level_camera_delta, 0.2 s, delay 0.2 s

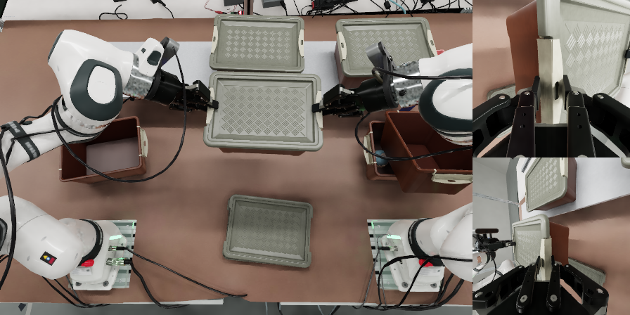R 195 645 346, -74 66 9, 66 75 -4, 27. L -83 651 364, 73 68 1, 68 -73 -5, 27. Camera 1036, -2 95 32, 100 3 0

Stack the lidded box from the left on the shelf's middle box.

R490435527501500500473 L494430525499499498473
